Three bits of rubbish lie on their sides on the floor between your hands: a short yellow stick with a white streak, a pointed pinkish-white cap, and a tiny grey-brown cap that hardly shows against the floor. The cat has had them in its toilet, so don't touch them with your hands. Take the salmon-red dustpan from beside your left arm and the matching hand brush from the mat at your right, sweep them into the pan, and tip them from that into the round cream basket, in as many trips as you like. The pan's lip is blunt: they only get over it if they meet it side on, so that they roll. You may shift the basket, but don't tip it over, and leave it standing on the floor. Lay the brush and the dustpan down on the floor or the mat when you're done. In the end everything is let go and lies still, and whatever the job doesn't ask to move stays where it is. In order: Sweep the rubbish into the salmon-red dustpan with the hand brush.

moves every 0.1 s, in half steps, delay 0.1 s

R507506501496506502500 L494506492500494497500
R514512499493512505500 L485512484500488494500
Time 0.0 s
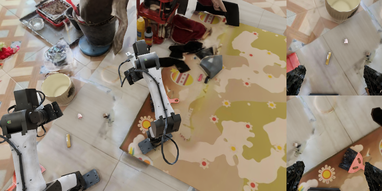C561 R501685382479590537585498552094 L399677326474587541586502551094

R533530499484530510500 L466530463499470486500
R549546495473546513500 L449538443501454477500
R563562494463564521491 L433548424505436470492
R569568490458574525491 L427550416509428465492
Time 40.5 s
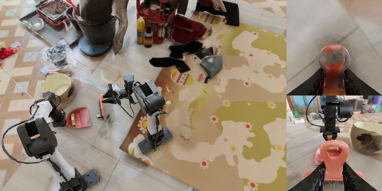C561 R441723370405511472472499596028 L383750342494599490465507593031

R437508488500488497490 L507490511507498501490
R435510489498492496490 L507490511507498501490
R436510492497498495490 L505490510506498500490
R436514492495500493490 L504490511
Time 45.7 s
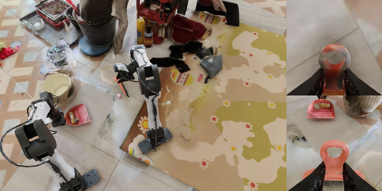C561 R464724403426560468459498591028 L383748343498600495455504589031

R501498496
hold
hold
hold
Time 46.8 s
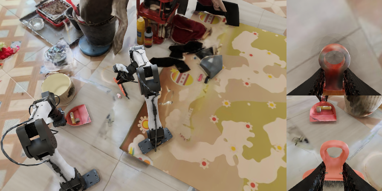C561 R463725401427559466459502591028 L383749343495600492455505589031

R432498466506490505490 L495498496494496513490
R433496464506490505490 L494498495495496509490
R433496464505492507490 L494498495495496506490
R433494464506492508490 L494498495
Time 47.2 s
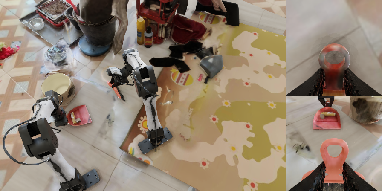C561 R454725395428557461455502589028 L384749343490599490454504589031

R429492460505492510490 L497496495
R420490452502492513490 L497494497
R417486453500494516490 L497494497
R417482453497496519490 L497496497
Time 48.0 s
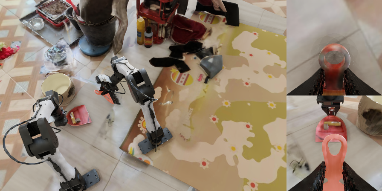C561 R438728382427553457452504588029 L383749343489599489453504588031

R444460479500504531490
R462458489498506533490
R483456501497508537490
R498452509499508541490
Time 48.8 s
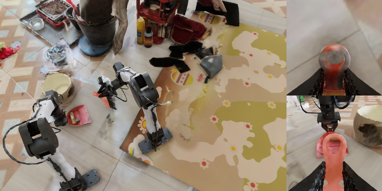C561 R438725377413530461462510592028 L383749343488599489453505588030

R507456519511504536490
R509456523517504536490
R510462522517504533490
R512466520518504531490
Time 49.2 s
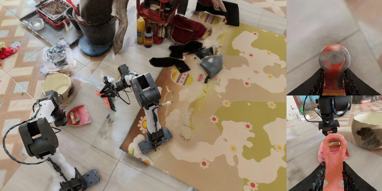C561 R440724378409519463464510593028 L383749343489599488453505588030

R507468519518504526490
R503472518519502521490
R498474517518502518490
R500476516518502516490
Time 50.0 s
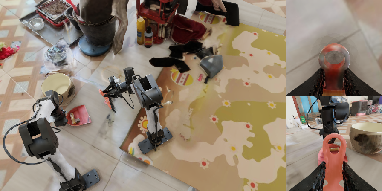C561 R444723379406506465466508594028 L383749343489599488453505588031

R496478517521502510490
R494480516521502510490
R494484513520502507490
R495488512518502507490
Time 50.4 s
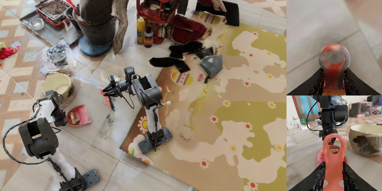C561 R443721380406504465466507594028 L383749343489599488453505588031

R498488509516502506490
R496492507515502505490
R498496506510502503490
R499498504506502502490
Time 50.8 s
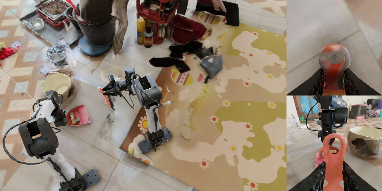C561 R443720380406504466466501594028 L383749343489599488453505588031

hold
hold
hold
hold
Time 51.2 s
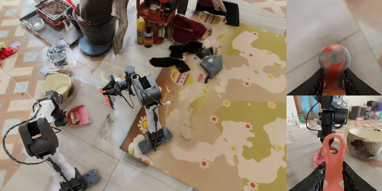C561 R443719381406504466466498594028 L383749343489599488453505588031

hold
hold
hold
R499502502500504497490 L505498504504502495490
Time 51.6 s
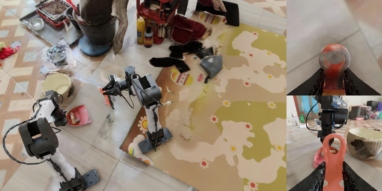C561 R443719381406504466466499594028 L383749342489599488453505588031

R497502503 L509496508505504491490
R495502503500508497490 L522492524509508484490
R492502501501510496490 L533488541514512478490
R489500501502512494490 L545488565514516483490
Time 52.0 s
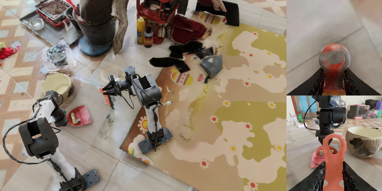C561 R443721381405505468468500595028 L385749343492599488454507589031

R485492503505512497490 L554488581512520489490
R485488503507514495490 L560490583508522494490
R483484498507514495490 L559494579505520497490
R480480496508512497490 L549494560503514503490
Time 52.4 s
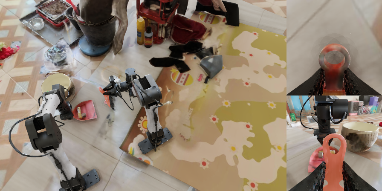C561 R443723383403508476476502597028 L393749354495600492464506593031

R480484496508512497490 L541496548500510506490
R480486496505512497490 L532498533499506510490
R481484497505512497490 L523500525500500516490
R481480497507510498490 L517498517500496516490
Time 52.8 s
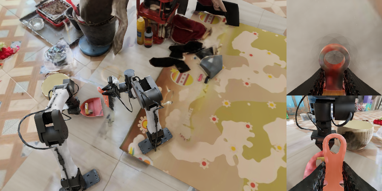C561 R441724384402512484484502599028 L403750361492599490473507596031

R484480497507508498490 L514496517501494514490
R488480495507504501490 L510494519504494511490
R490480494506500502490 L510496516503494508490
R492478491 L505498512505494507490
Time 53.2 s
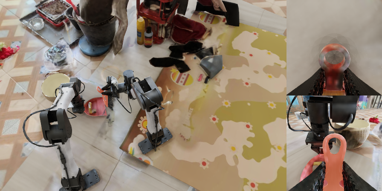C561 R441724385402514488488501599028 L407750363488599489474507596031

R492478491506498502490 L504498511503494505490
R492480491506498502490 L498498509503494505490
R495486493 L495498509503494505490
R497496497 L492498509503494505490
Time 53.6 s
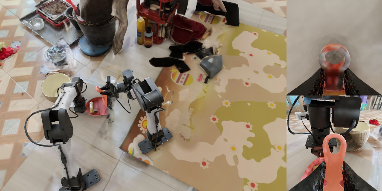C561 R440722384402513488487499599028 L408749363488599489473507596031

L492498509505496504490
L492498509505496504490
L492498509505496504490
L492498509505496504490
L492498509505496504490
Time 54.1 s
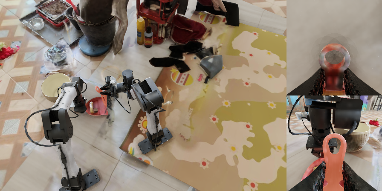C561 R440721384402513488487499599028 L408749363488599489472507596030

L492498509505498504490
L493500508
L493500508
L493500508
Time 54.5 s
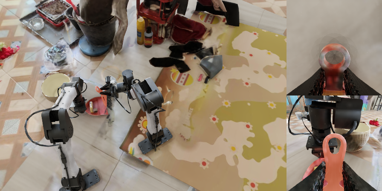C561 R440721384402513488487499599028 L408749364487599489471507596030

L495500506
L498500506
hold
hold
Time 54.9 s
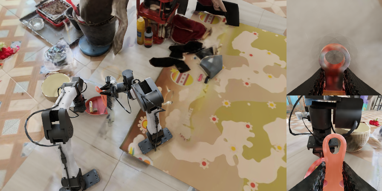C561 R440721384402513488487499599028 L407749364485598491471505596030

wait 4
R491498498 L504500498498500499490
R483496496 L504500498497500500490
R475492495
R474488499
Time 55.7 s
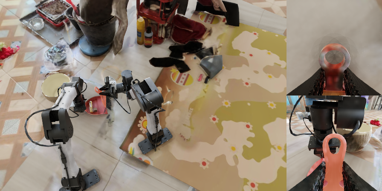C561 R438722382402513487486499599028 L407749365485598491471504596030

R473482503
R471476507
R467472508505504504490 L503500497
R465468507505502504490 L504500495
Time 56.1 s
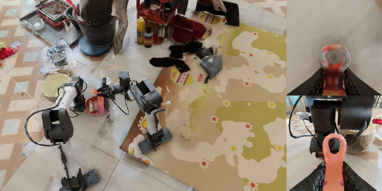C561 R435722381402514487487501599028 L407749365484598491471504596030

R463468503505500504490 L505500494
R463468503505500504490 L507500492
R474460509505504504490 L504500493
R478450510503504503490 L504502493
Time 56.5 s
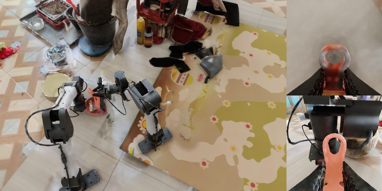C561 R429719379402514485485501599028 L407749365484598491470504595030

R494426513 L501502493502500486490
R507400514505504504490 L497504492506502474490
R530400518505502504490 L494502492510502461490
R548414520 L489496498518502452490
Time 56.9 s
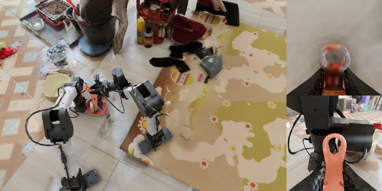C561 R428710380402513486486499599028 L408751364491599489471508595030

R566446525 L487482512526500451490
R574464521 L494476519529502454490
R562476511 L500474521529504459490
R551478505502494501490 L506474524531504464490
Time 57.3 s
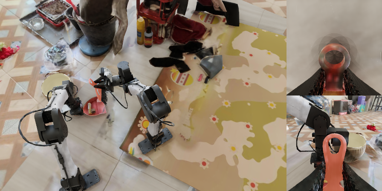C561 R438702384401514490490502600028 L406753361517598492470513594030

R531478498505492504490 L505472525528504474490
R518476497507492504490 L505470525526504482490
R510476498507494504490 L502470525523504491490
R510474501509494505490 L499472523522504495490
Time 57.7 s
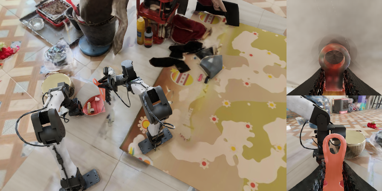C561 R441703384402515489489503599028 L407753361527596495471513595030

R509472502508496507490 L496472523521504497490
R509470502508496507490 L493472523520502498490
R507474504508496507490 L492472522518502500490
R504482501507498504490 L490476518516500500490
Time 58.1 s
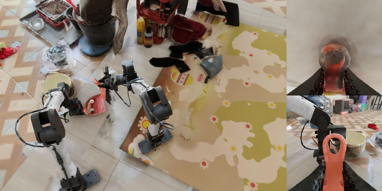C561 R442701384402514488488501599028 L408752362528596498473510596030

R503492500 L492486512510500501490
L496496505
L500504500
R500504500 L503506497
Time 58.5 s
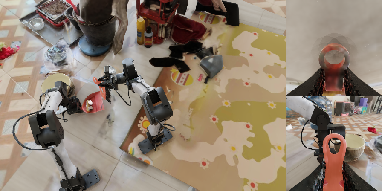C561 R442699384402513487487498599028 L406750364528596504473504596030

R499504502 L503504497
L501504498
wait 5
R509504502497504495490 L501498493
R517504504498506490490 L500496487497498503490
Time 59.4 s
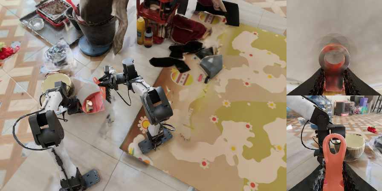C561 R442700384402513487486499599028 L406750364528596504473504596030

R529502506500510484490 L503492479496498505490
R535498509503514481490 L502486473496496507490
R536504507503514479490 L498478475498496509490
R537512506500514476490 L494474476501494511490
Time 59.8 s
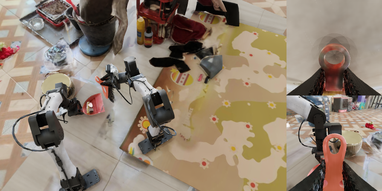C561 R447698385402520492492499600028 L407750361528596502472506596030

R557522507497518466490 L493462471501492514490
R576526507495524459490 L492448464500490516490
R599534501497526455490 L486418470503488518490
R613546494493524452490 L484396473504488520490
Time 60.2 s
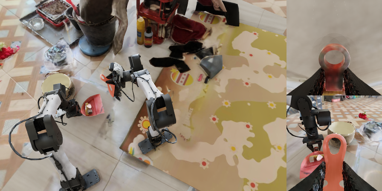C561 R458698389406534504504498600028 L406742357523597506470501595030

R629566487491522452490 L483382467503488518490
R642578482488520453490 L480376467503486518490
R651586474487516454490 L475372471503486518490
R654586471487512454490 L471374470503486518490
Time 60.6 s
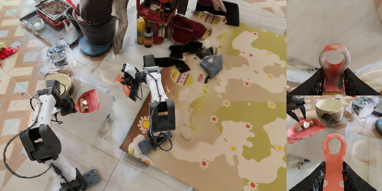C561 R479706391416552517518498598028 L405726355517598513466494594030

R647592470486506451490 L453396478503482518490
R639604469482502448490 L436418482503480518490
R630620472475498439490 L406450499506474518490
R627628472472496434490 L382470512510472519490
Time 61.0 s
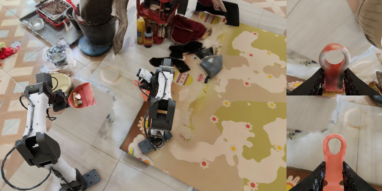C561 R505718390434571523528495596028 L399710356509598520462485591030

R621638472469496429490 L367484526512470520490
R620644474467496425490 L364496542514472520490
R605638476471496433490 L361506555516474521490
R589626482476498442490 L359508561517474523490
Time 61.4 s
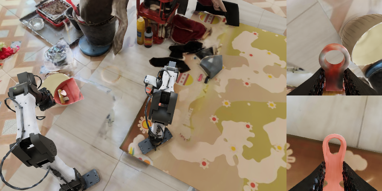C561 R523735388461591513527497596028 L382706357500596527450477583030

R563602485484498460490 L355502565522474524490
R540586487488498474490 L351496567525474526490
R522574487492498485490 L349496568525474526490
R512570486492498491490 L348496567525472526490
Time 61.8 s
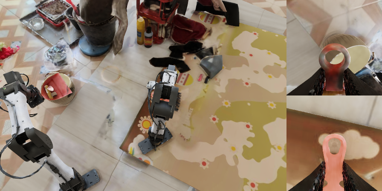C561 R532747388479598508526498596028 L363707364489593534443466575030

R506560484492498493490 L360496562523474525490
R503550484493498496490 L374496555521476521490
R502538483491498498490 L403494543517480517490
R498532480491498498490 L423494537514482515490
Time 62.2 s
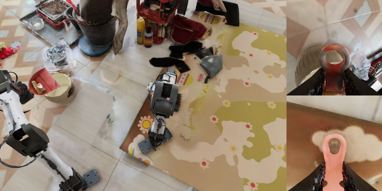C561 R534752389482598509526496596028 L344707371478588542439454564030

R497530476490498499490 L448498524510486513490
R498530475489498498490 L459500520507490511490
R497530473487498500490 L464502517505490510490
R497528473487498500490 L466504515505490510490
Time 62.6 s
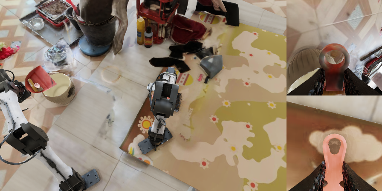C561 R534753389482598510526495596028 L342707373475587543438452562030

R497524476490498499490 L467504514505490510490
R497514485493498499490 L467506514503492508490
R500506494 L472506511505492507490
L479504509503494505490
